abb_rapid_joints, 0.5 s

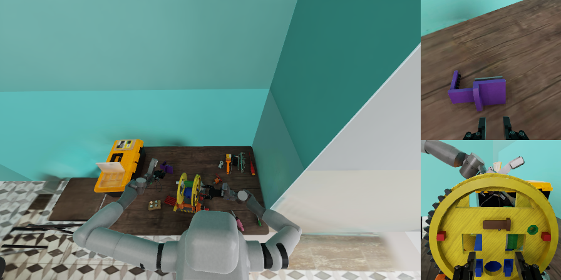R joints 30 42 -64 -94 46 -18 34, 366 61 157, 14 99 3, 99 -14 0, 52. L joints -103 76 130 -95 -84 14 -4, 534 372 112, 70 -28 -66, -40 -92 -3, 22. Camera -48 -1 1192, 64 1 -77, 0 -100 -1
T_ROB_R: MoveAbsJ [30.1,42.4,-64.1,-93.7,45.8,-18.4,33.6], vmax, fine, tool0;
T_ROB_R: g_MoveTo 52.3;
T_ROB_L: MoveAbsJ [-103.1,76.1,130.0,-95.5,-84.4,13.9,-4.1], vmax, fine, tool0;
T_ROB_L: g_MoveTo 22.2;

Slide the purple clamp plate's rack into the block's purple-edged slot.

T_ROB_R: g_MoveTo 52.7;
T_ROB_L: MoveAbsJ [-92.1,72.4,126.1,-89.2,-87.0,4.6,-2.9], vmax, fine, tool0;
T_ROB_L: g_MoveTo 20.9;
